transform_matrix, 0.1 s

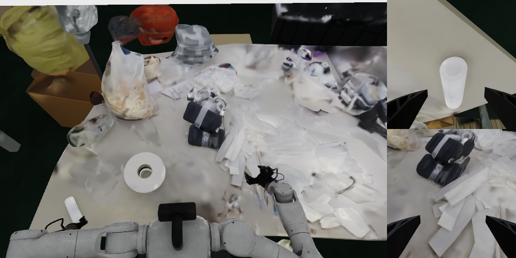R 359 -409 233, 75 32 -58, 38 -92 -2, 89. L 133 605 100, 48 33 -82, -56 83 0, 89. Camera -84 -40 1416, 53 -3 -85, -4 -100 1
right matrix: 0.543 0.381 0.748 0.359 0.206 -0.924 0.321 -0.409 0.814 -0.020 -0.581 0.233; gripper: 0.089
left matrix: -0.676 -0.563 0.475 0.133 -0.459 0.827 0.325 0.605 -0.576 0.002 -0.818 0.100; gripper: 0.089

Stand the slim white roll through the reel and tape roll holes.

left matrix: -0.674 -0.563 0.478 0.138 -0.460 0.826 0.324 0.606 -0.577 -0.001 -0.816 0.090; gripper: 0.090
